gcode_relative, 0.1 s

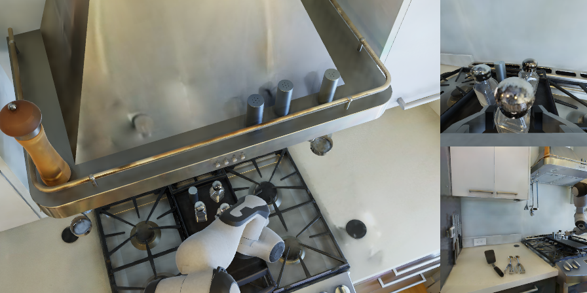R 594 -217 126, 81 29 -51, 31 -95 -4, 42. Camera -1 -2 1566, 50 -17 -85, -33 -94 -1

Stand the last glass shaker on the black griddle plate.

G91 G1 X0.0 Y0.0 Z0.0 A0.0 B0.0 C0.0 S37.5
